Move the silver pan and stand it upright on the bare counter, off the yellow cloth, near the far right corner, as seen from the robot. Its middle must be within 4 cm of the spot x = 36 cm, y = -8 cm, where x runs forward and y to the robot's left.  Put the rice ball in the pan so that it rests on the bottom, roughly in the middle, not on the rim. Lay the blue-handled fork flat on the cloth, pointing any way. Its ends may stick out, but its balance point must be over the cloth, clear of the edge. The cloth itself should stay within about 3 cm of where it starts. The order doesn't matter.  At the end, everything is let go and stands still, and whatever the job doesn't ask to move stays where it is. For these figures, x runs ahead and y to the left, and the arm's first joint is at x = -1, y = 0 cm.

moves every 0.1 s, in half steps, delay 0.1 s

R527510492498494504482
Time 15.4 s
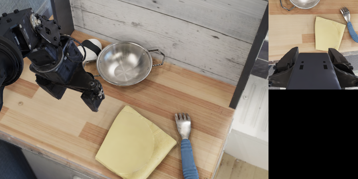C557 R481624324525597507412519544056

R553526477494484506482
R582538469493476512490
R601548458489466517500
R611550455489464521500
R611554453485462523500
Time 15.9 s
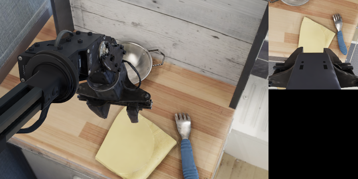C557 R498629319515599508403513519039

R601552456487468519500
R592550461491476515500
R568542470493486510500
R545538479496492508500
R521522489498494504500
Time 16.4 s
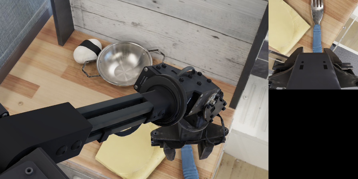C557 R519640310502600500400502495039

R506510494
R500506498
R500506498
R502504498
R500504498
R500504498
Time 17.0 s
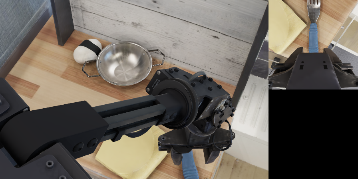C557 R521642310501600500400501494039

hold
hold
hold
hold
R496518500
R498536500
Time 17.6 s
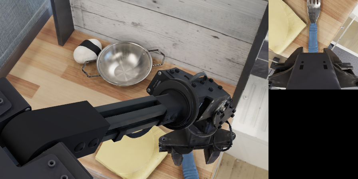C557 R522642310502600500400502493039

R496544498
R492544498
R494534496
R494526498
R496514500500500502461
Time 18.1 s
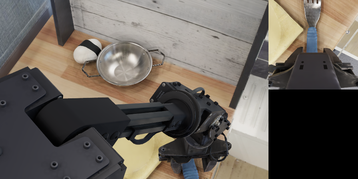C557 R522651310502600501400502493039

R496504500500500502461
R498500500500500500476
R498502498500500500479
R498500500500500500479
R498500500500500500479
R498476500
R498450500
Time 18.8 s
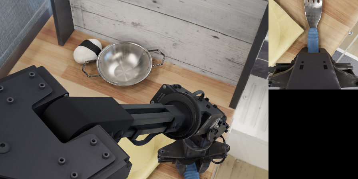C557 R521652310502600501400502493022

R498436498
R500430500
R502456502
R504480502
R500494500
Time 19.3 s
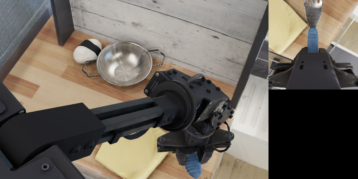C557 R521641309501600501400501493022

R500496498
R500494498
R498494500
hold
hold
hold
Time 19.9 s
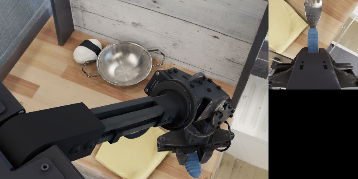C557 R521641309501600501400501493022

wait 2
R474502506
R445502515
R414506525
R394512530
R416532525
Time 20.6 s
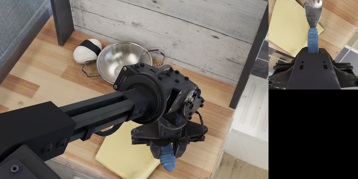C557 R509641312500600500400500495022

R445550517
R474548506
R490542499
R498526500500500500514
R498512500500502500512
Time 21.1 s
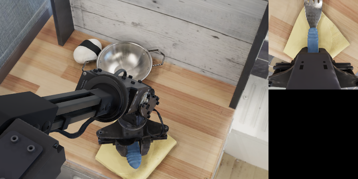C557 R500649316501600501400501493022

R498506500500502500510
R498506500
R498504502
R498506500
R500504500
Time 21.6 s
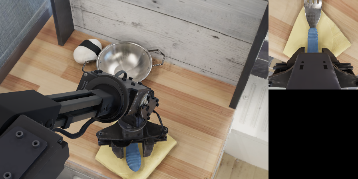C557 R500650316501600501400501493033

hold
hold
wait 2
R502476502
R502450502
R506434526501518510500
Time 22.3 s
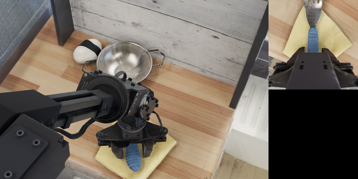C557 R499649315500600500400500493033

R515426557507538516500
R518450571511550523500
R518474571511554525500
R516492569506554526500
R514494569506554526500
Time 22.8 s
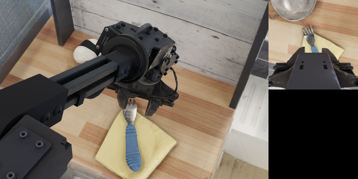C557 R501636330486598511406483529033

R514500569506550526500
R518504571505544524500
R513510555503528516500
R508516537501514510500
R505508516500506506500
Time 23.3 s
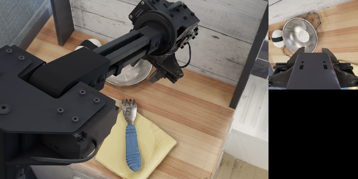C557 R504637347475594523427466558033

R504502506
hold
R502496500
R500496500
hold
R496516502
R492534502
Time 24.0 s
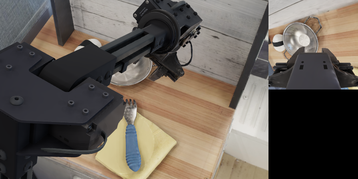C557 R505639348474593524428464560033

R490544501
R492546502
R492538502
R492530502
R496516502500498498467
